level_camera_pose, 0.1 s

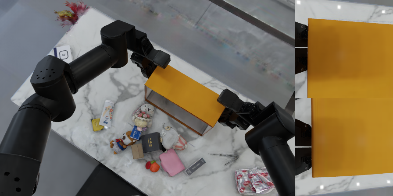R 298 1017 228, -22 95 23, 56 -7 83, 2. L 23 1018 411, 29 95 -12, -55 6 -83, 2. Camera 1122, 0 96 28, 100 0 0
R575754307478595523556493583002 L506754353529595488445506417002

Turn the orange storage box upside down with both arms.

R572754309478595523556493583002 L509755351529595488445506417002
